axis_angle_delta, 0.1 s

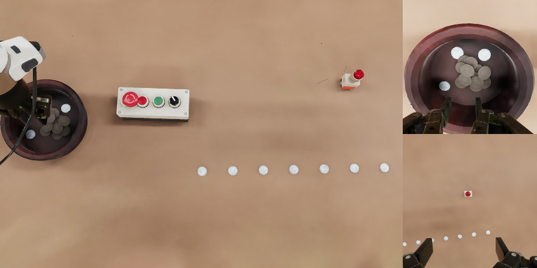R 528 -523 449, 4 -1 -100, -8 -100 1, 88. L 441 262 109, -22 0 -97, 2 -100 0, 37. Camera 267 -113 892, 18 -2 -98, 2 -100 2

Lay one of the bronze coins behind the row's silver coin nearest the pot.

left position: -0.3 -0.4 0.0; rotation: 0.09 -0.39 0.92 1.1; gripper: 3.8
